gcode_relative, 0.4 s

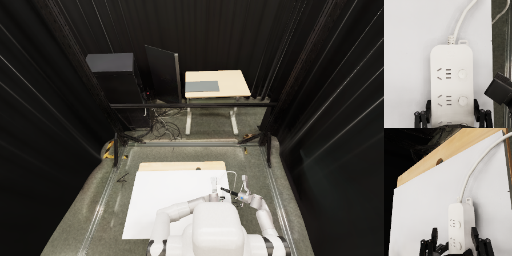R 394 -158 113, 53 63 -57, 1 -67 -74, 57. L 351 -107 59, 34 -23 -91, 0 -97 25, 67. Camera -49 76 1352, 66 0 -75, -2 -100 -2

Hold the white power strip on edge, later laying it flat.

T1 G91 G1 X9.5 Y10.9 Z-10.7 A0.0 B0.0 C0.0 S56.0
T2 G91 G1 X1.1 Y5.8 Z4.0 A-9.7 B-0.1 C0.2 S26.2
